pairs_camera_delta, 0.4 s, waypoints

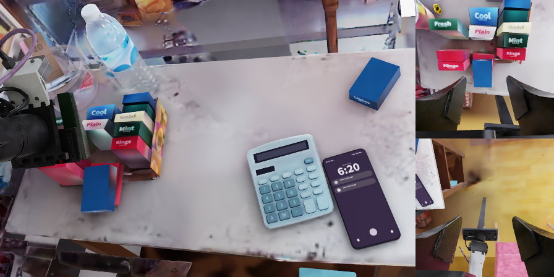R 485 -66 336, 30 0 95, 95 2 -30, 87. L -226 15 714, 24 -14 96, 96 -11 -25, 69. Camera 699, -27 -46 -84

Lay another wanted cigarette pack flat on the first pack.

R: position x=+0 y=+0 z=+0 | L: position x=+5 y=+60 z=+37 rotation rx=+0.8 ry=-0.5 rz=-0.2 grip=+1
